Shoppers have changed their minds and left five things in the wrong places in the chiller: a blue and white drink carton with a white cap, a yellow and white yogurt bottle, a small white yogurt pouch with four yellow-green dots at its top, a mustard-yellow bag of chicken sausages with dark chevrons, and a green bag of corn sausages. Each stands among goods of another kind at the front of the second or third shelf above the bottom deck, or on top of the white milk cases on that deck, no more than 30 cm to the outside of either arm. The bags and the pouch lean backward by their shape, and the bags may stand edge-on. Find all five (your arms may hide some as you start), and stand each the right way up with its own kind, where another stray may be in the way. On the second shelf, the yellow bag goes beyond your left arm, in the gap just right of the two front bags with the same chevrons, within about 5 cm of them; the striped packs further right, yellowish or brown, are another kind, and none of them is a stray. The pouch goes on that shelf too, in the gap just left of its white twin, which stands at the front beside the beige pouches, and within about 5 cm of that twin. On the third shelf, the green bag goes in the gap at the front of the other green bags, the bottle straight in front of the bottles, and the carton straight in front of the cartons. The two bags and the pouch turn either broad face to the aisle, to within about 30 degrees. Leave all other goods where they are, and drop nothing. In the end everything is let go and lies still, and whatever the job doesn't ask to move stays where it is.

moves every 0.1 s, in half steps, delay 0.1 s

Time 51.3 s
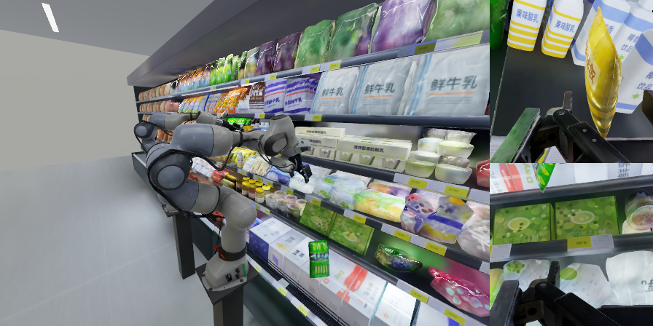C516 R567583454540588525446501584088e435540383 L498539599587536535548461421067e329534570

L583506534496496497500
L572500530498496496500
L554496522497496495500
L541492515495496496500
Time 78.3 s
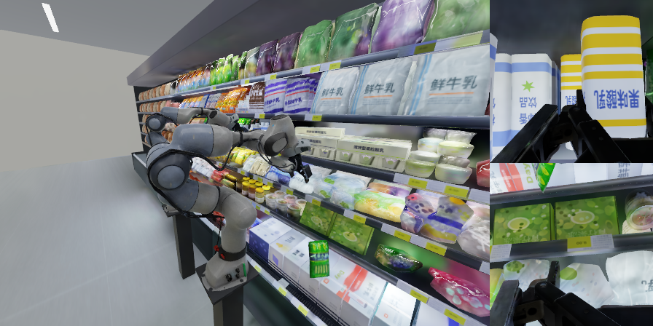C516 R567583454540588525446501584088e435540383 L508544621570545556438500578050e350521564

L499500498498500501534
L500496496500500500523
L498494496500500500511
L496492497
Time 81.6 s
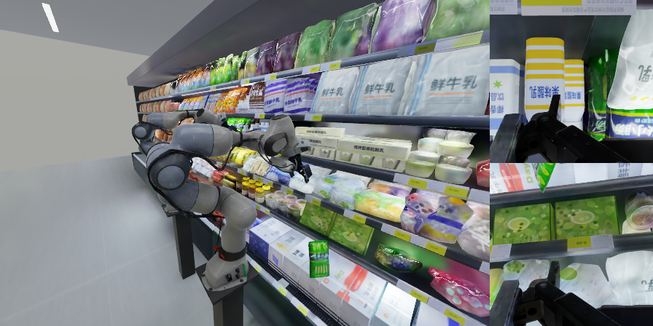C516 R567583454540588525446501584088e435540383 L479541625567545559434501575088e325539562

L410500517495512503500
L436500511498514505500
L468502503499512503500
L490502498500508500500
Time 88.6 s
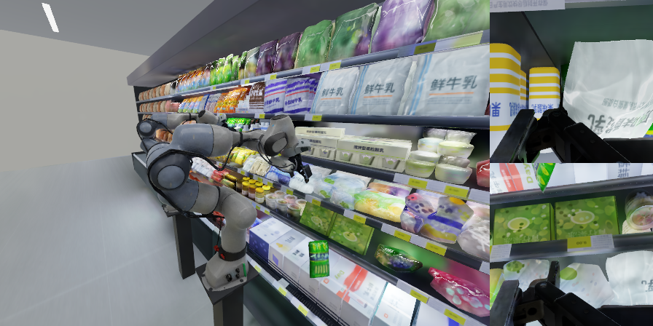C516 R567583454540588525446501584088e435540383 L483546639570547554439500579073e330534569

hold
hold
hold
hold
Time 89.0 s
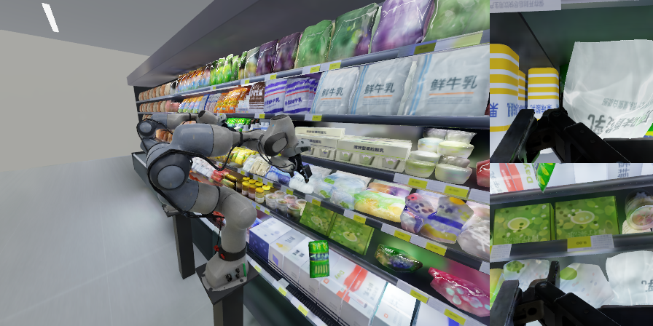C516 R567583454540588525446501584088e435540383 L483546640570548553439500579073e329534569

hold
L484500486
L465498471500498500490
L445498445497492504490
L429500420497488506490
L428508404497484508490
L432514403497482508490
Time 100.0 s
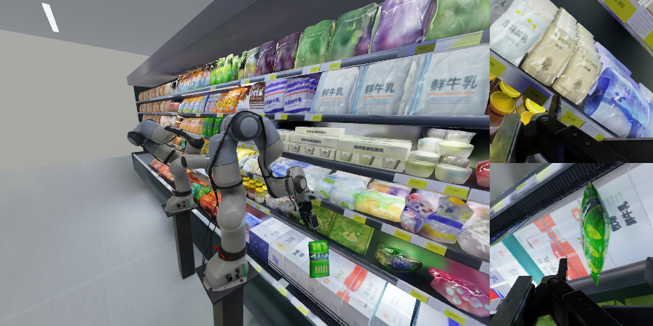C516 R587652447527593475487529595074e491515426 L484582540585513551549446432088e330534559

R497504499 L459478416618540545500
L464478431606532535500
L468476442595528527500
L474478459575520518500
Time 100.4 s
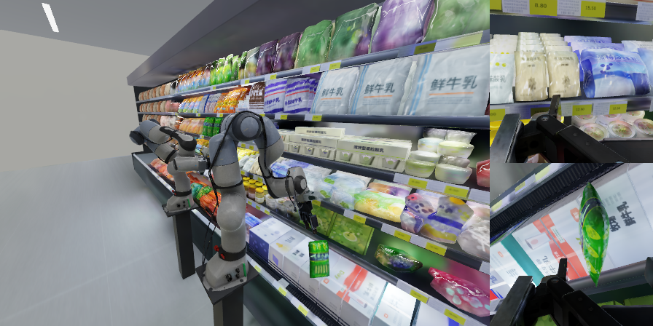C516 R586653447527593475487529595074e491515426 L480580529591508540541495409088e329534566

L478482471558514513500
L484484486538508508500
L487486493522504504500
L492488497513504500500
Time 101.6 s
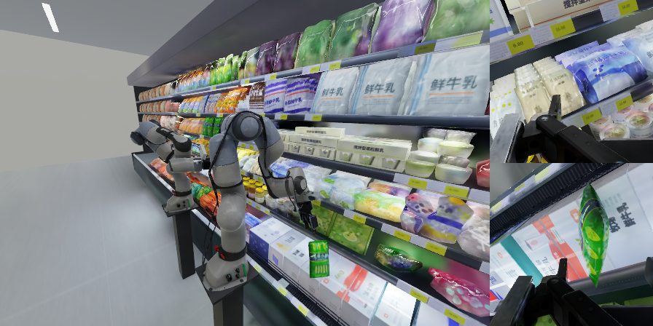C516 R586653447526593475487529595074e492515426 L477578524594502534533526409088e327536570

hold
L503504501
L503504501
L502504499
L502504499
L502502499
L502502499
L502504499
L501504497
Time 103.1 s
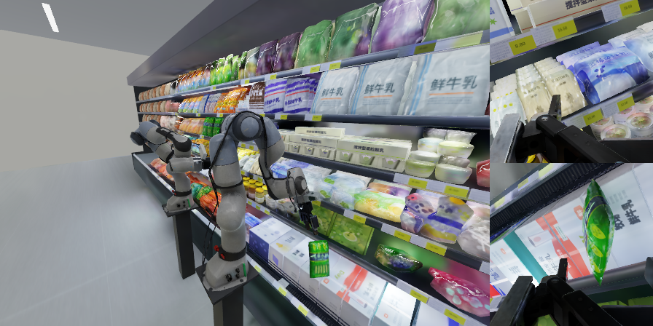C516 R588654444529592473487532594074e495515425 L477577525594502535533526409088e327536570

R530590498505500506500 L501502497
R537594501505502506500
R540586504505502506500
R539578505505504506500
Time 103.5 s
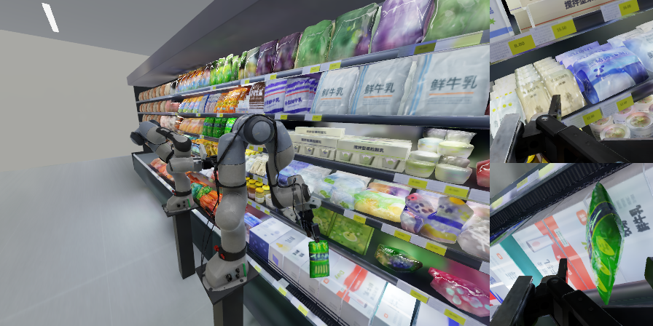C516 R589664442529592474485532594074e505517423 L477578524594502534533526409088e327536570

R537568506505502504500
R534560505
R530552505
R527546504
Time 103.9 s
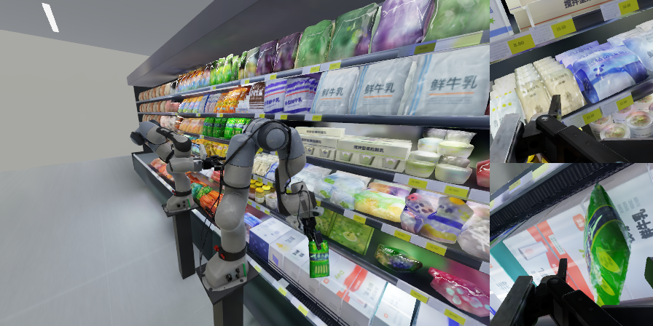C516 R592673440528593475485530594074e518521419 L477578524594503534533526409088e327536570

R522534509
R519524510
R518516513
R515512512
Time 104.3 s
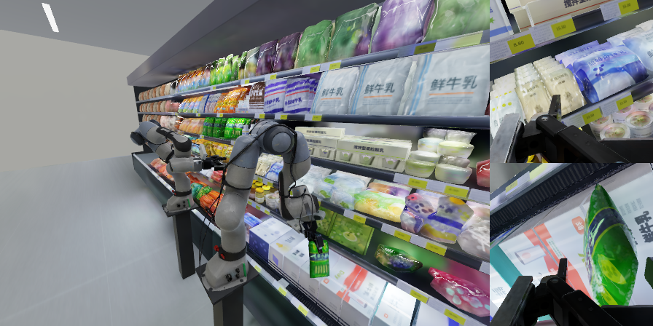C516 R593676439527593475485530594074e522523418 L477578524594503534532526409088e327536570

R515510512502502499460
R515510512500502500460
R513510511501502502460
R508510507501502502460
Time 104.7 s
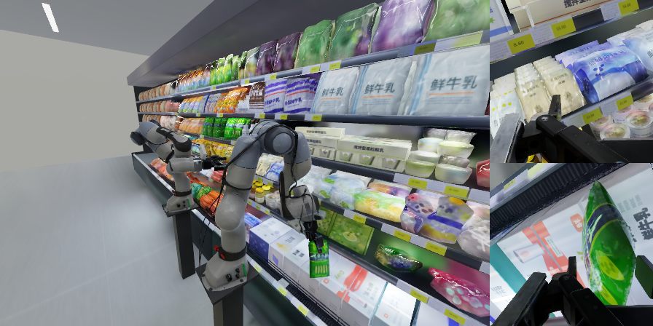C516 R594676441527593476485529595043e523523418 L477578524594503534532526409088e327536570

R504508503499502503460
R499504498498502501466
R496502497498502501473
R496502497498502501476
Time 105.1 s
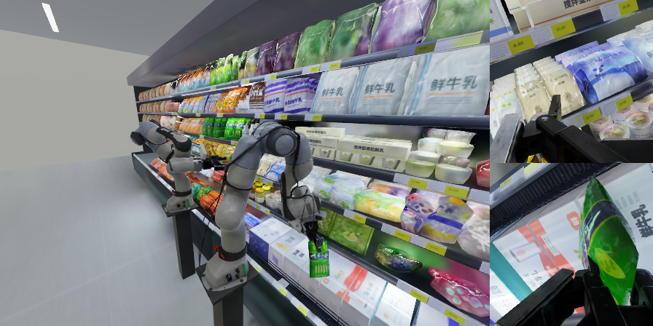C516 R595677441527593476485529595023e525524418 L477578524594503534532526409088e327536570

R497502499498502501477
R497502499498502501477
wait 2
R496502497
R496502497
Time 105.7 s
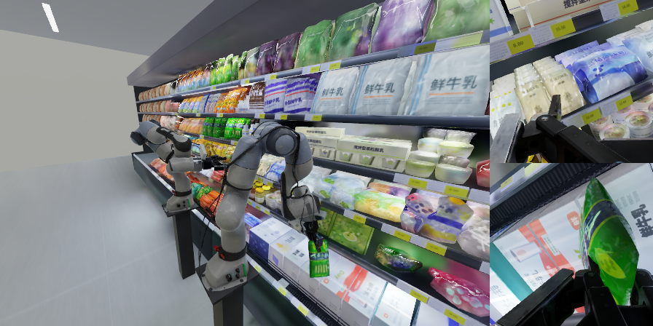C516 R595677441527593475486529595023e525524418 L477578524594503534532526409088e327536570

R495488496
R495476496
R492464493
R487452489
R487452489
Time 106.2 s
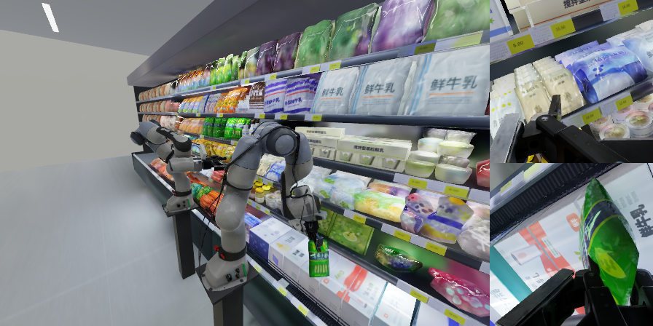C516 R595677441525594475488528595023e524524419 L477578524594503534532526409088e327536570

R488454490498494496490
R488456490497494495490
R488460490498496496490
R489460492498496496490
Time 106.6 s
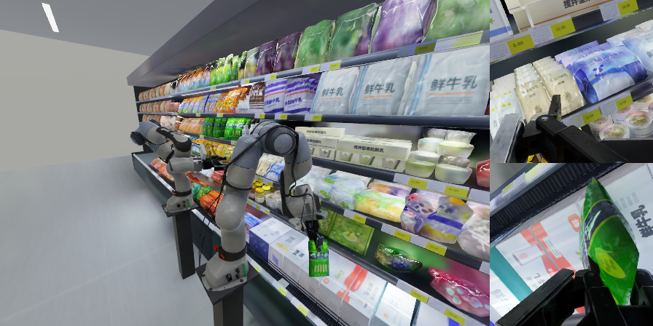C516 R595676441524594475487528595023e523523419 L477578524594503534532526409088e327536570

R489462492498496496490
R494462492499496494490
R503464492499496494490
R510470493501498493490
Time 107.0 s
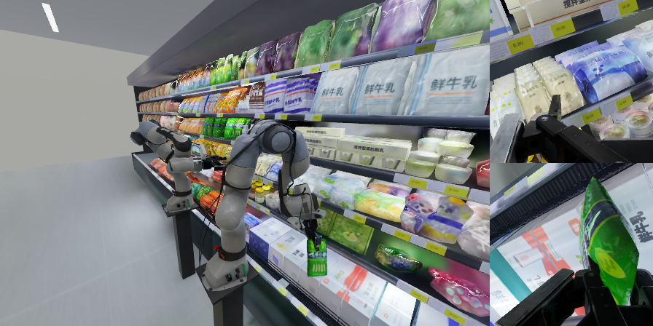C516 R592675441524594475486529595023e520522419 L477578524594503534532526409088e327536570

R512478496
R510490502
R506500503
R505506506
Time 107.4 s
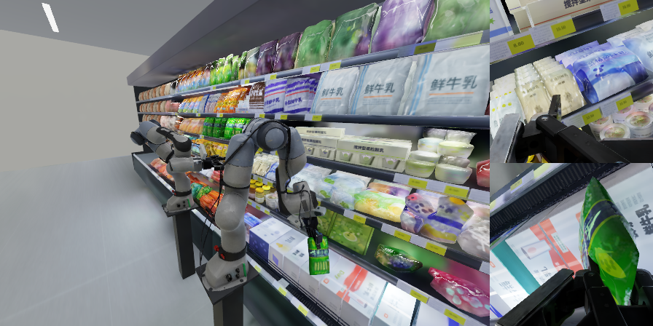C516 R593670439527593475486530595023e516520419 L477578524594503534533526409088e327536570

R503508505
R503508505
R505508504
R504508503
R504508503
R504508503
R505506504
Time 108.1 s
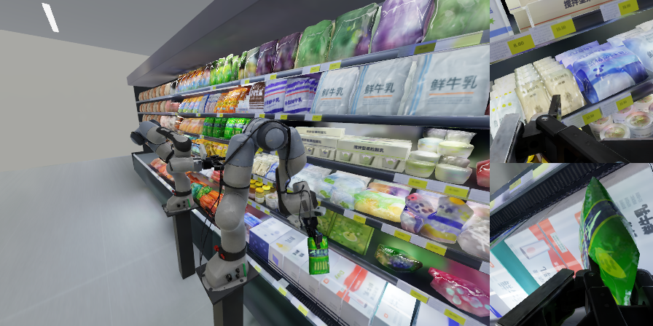C516 R593671440527593475486529595023e516520419 L477578524594503534533526409088e327536570

R506502503
R508500503
R507498501
R504498500
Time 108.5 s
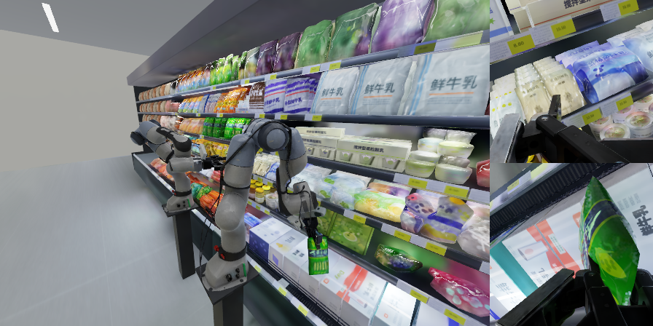C516 R593671440527593476486529595023e517521419 L477578524594503534533526409088e327536570

hold
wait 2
R491482496498498501490
R481464494498494501490
R463436508502484504490
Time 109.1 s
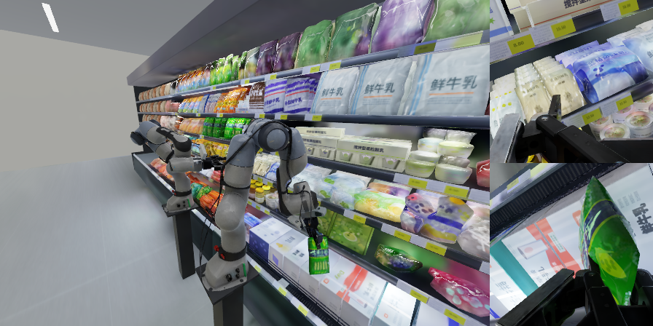C516 R594671440526593476485529595023e515520420 L477578524594503534533526409088e327536570

R443408521504472503490
R424390535504458503490
R409382542502448499490
R403386552499442498490
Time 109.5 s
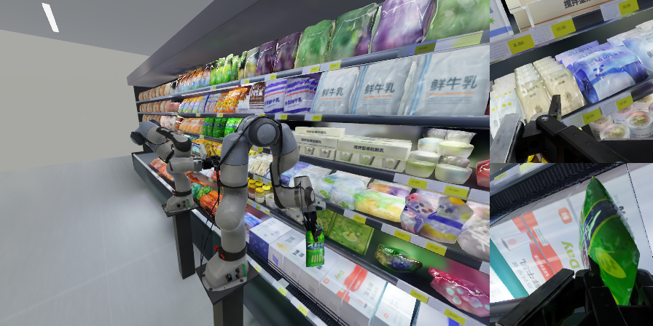C516 R590663446524596485470522593023e505517422 L477578524594503534533526409088e327536570

R402392562502438499490
R406400567501436502490
R408408566503434505490
R414416565501436506490
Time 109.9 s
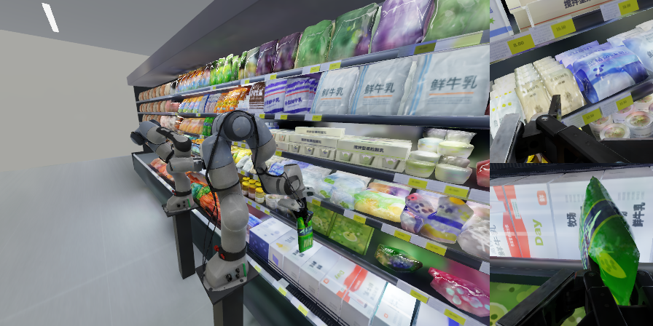C516 R579648458526596494441521578023e482514421 L477578524594503534533526409088e327536570

R419422565502436508490
R422428558502440508490
R427432554502442508490
R427430556502440508490
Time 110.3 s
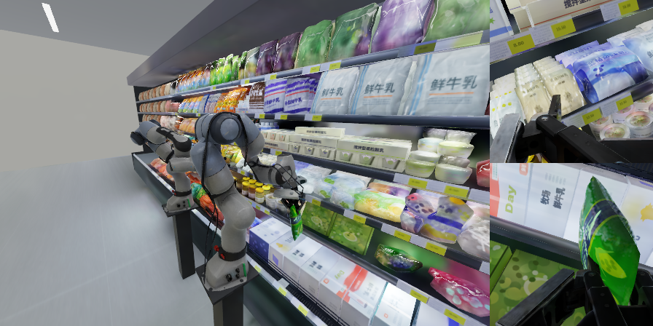C516 R569638469524597501418520554023e470516411 L477578524594503534533526409088e327536570

R427424558502436508490
R428418560502434508490
R427414563502434508490
R426412561501434506490
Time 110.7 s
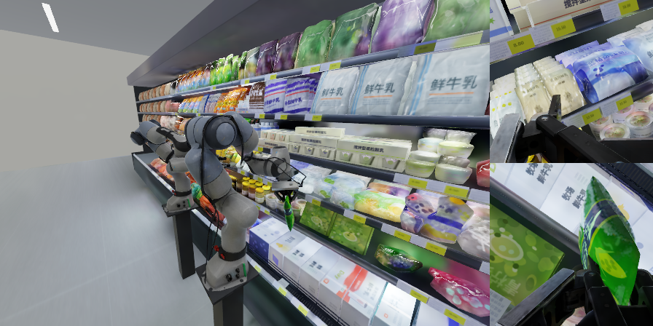C516 R560629478520598507405518524023e466518402 L477578524594503534533526409088e327536570

R426414561501432506490
R423410560503428505490
R419408560504426507490
R417404561504422507490
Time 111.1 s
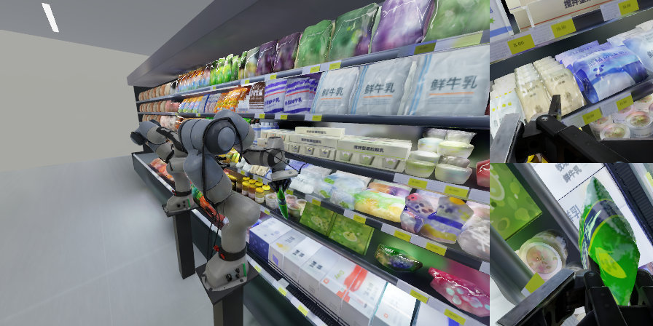C516 R550616489516598512403518484023e465520393 L477578524594503534533526409088e327536570

R414402560504422507490
R412402561504420507490
R410402560504420507490
R408402561504420507490
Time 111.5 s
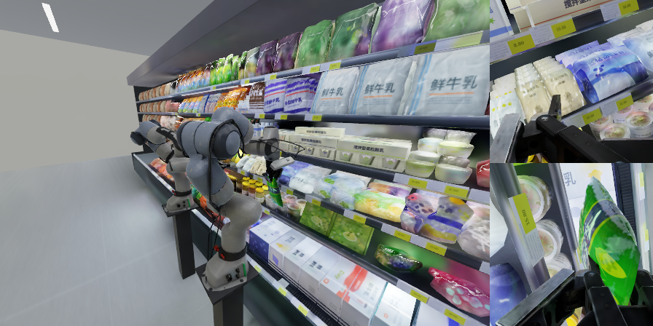C516 R539603498510598517417518447022e469521387 L477578524594503534533526409088e327536570

R407402559504420507490
R409404559505420506490
R410406560506420508490
R412410561505422509490
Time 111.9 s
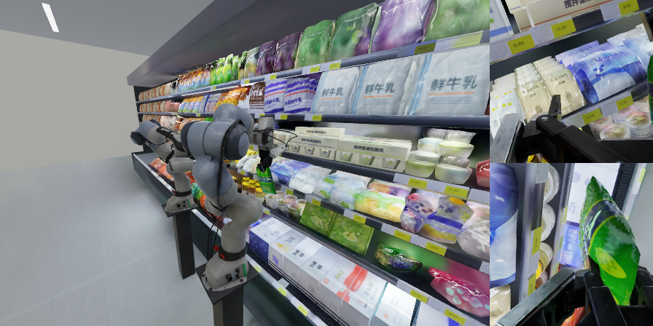C516 R527590508504598522446520419022e475521384 L477578524594503534533526409088e327536570

R415412562506422511490
R420418566504422512490
R423422569504424512490
R430428570503428514490
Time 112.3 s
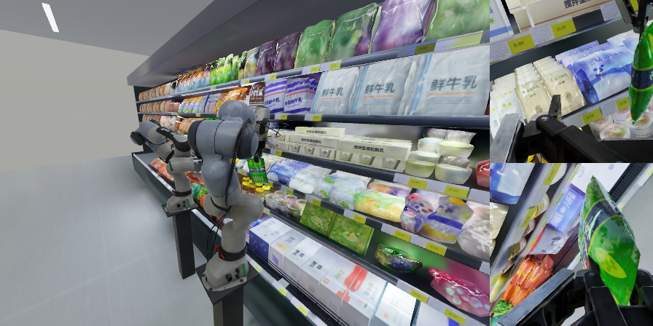C516 R517579514495597524476523406022e481520385 L477578524594503534533526409088e327536570

R435434570503430514490
R444440565504434516490
R448446561504438516490
R456452554503446519490
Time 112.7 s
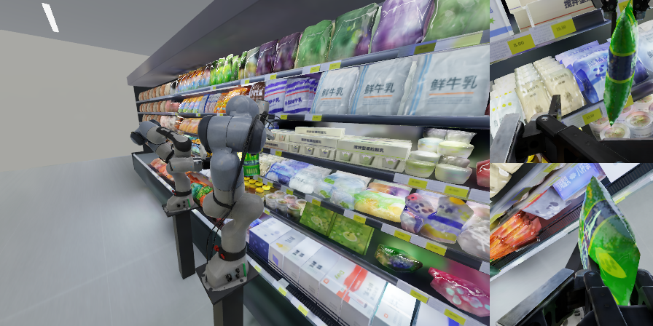C516 R508570524482596523512525404022e487517394 L477578524594503534533526409088e327536570

R461456547502452517490
R470464538502464517490
R474470529501472515490
R479478520499482512490
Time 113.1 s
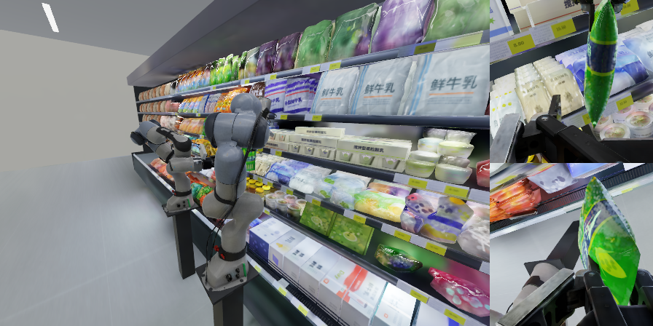C516 R505566530474594520529528409022e490516401 L477578524594503534533526409088e327536570

R480482510498488510490
R482484505498492510490
R481486503500494509490
R483486502500494509490
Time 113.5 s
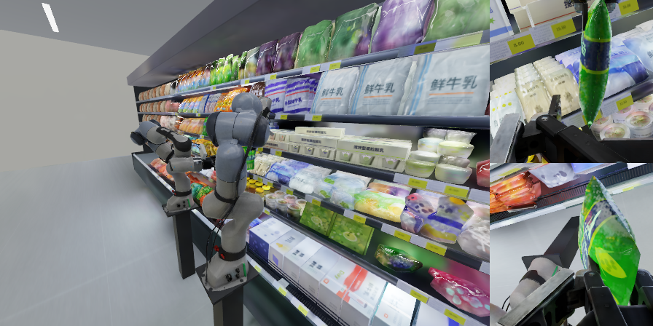C516 R505565531473594519532527409022e491515404 L477578524594503534533526409088e327536570

R483486502500494509490
R488488502500496509490
R493492504500498504490
R497498504
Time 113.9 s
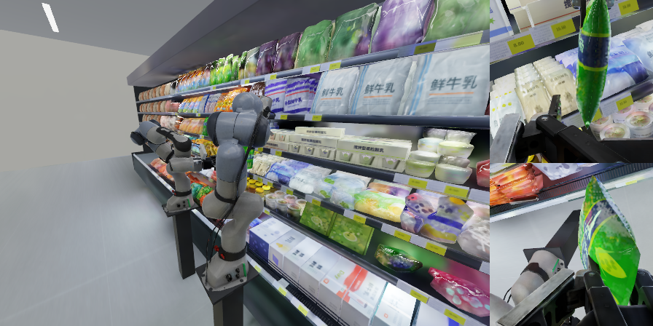C516 R503563531469593519533529410022e491515404 L477578524594503534533526409088e327536570

hold
hold
hold
hold
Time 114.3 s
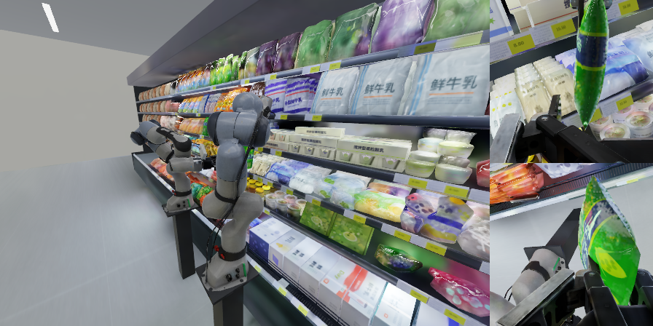C516 R502564532469593518533529410022e491515405 L477578524594503534533526409088e327536570

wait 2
L520502508500500500495
L538504516503498501495
L560506525504498500490
L577508528504500500495
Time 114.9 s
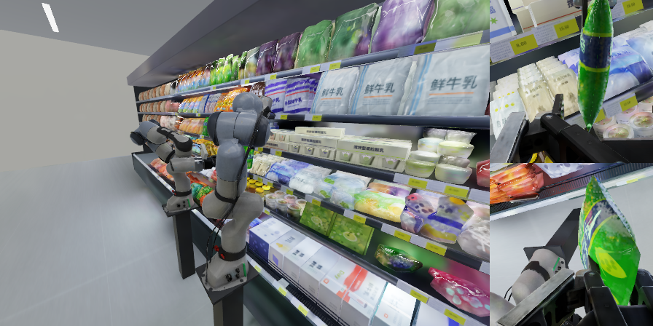C516 R502564532469593518533529410022e491515405 L479577526593502536534528410083e328535568

L586512527500502500489
L588514526498502501494
L581512521496504502494
L571510515496506502500
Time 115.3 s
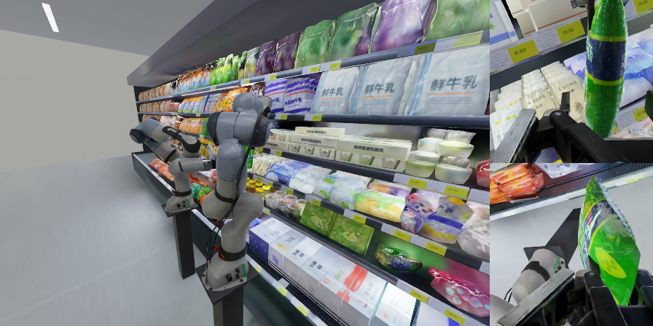C516 R502564532469593518533529410022e491515405 L491578532592500539537531412072e336530558

L559508510494506501500
L553506506494506501500
L545506504496508500500
L540506504496508500500
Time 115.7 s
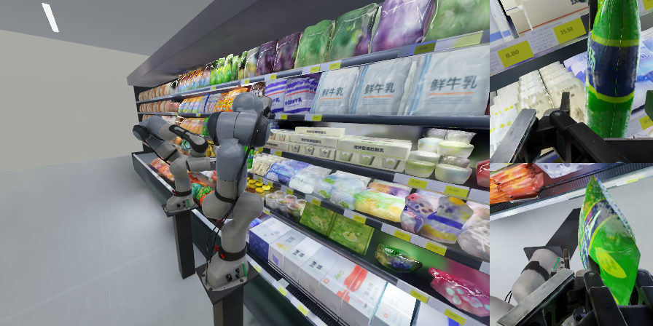C516 R502564532469593518533529410022e491515405 L498578535592501539537531412072e343526554

L528506501496508500500
L517506498496506500500
L510504493496508500500
L504502491495508498500
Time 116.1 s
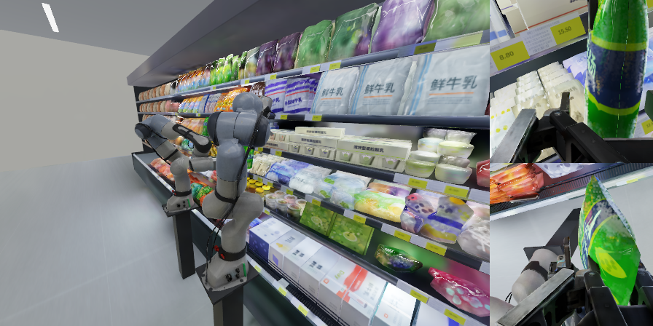C516 R502564532469593518533529410022e491515405 L502579536592502539537531412072e347524553

L505502493496508497460
L503502494496508497460
L503504496497506499460
L500504500498502501460
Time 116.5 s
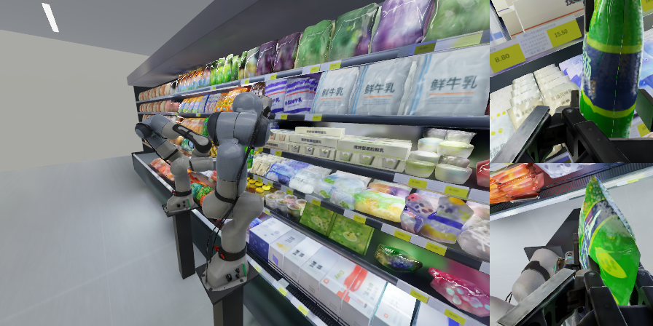C516 R502563532469593519533529410022e491515405 L503579535593501537535530411049e347524553

L498504505498500501460
L498502505498500501462
L498502505498500501463
L498502505498498501463
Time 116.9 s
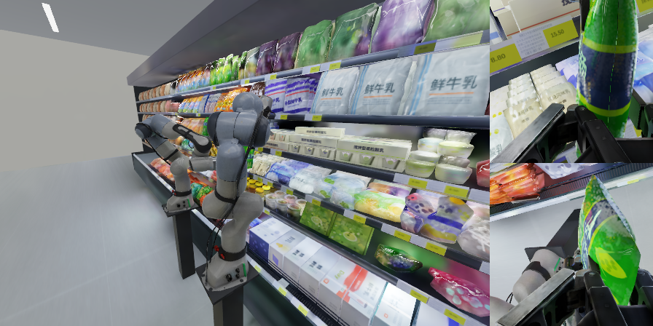C516 R503563532469593519533529410022e491515405 L503579534593502536534530411037e347524553

L498502505
L498502505
L498502505
L498502505
L498502505
L498502505
L498502505
L497502504
L497502504
L497502504
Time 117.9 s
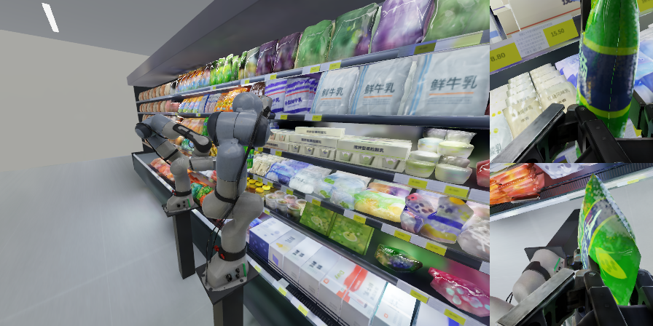C516 R502563532469593519533529410022e491515405 L503579534593502536534529410037e347524554

L498502505
L498502505
L498500505
L498500505
L500500504
L500500504
L500500504
R502500499498500501540 L500500504
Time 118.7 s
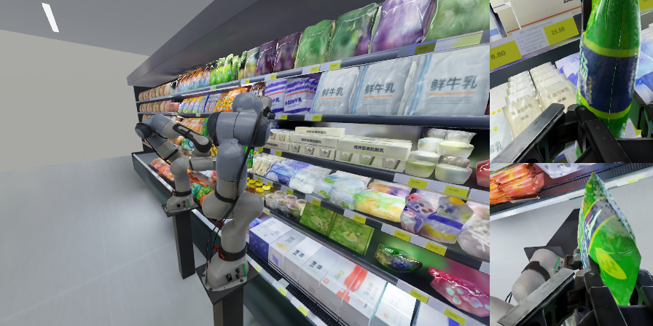C516 R502564532469593518533529410022e491515405 L503579535593503536534529410037e347524554

R504500498498500501540
R504500498498500501540
R504500498500500500540 L501496497
R504500503501500502540 L502486486
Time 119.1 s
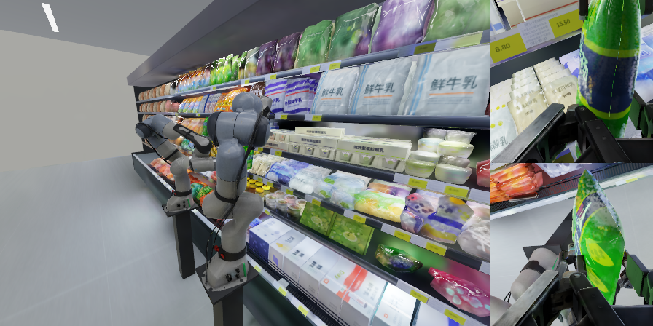C516 R502564531469593518534528410049e491515404 L502581537592503538536529411037e347523554

R505500504501502502532 L503478476500506496490
R505502504500500500520 L502478474500506496490
R503502505500500500507 L503480476501506497490
R501502506 L501484479501506497490
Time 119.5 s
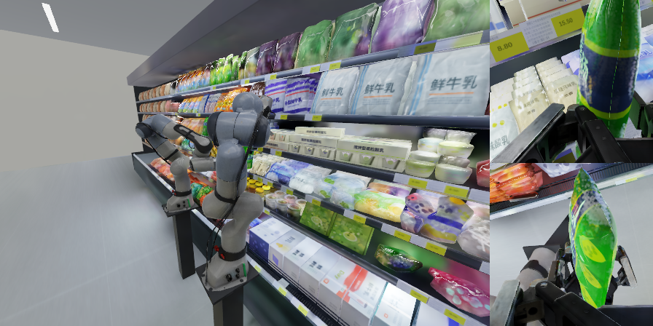C516 R502563531469593518533528410087e491515404 L503581537592503538536529411037e348523554

R501502506 L499492485
R501502506 L498498492
R501502506 L498498496
R501502506
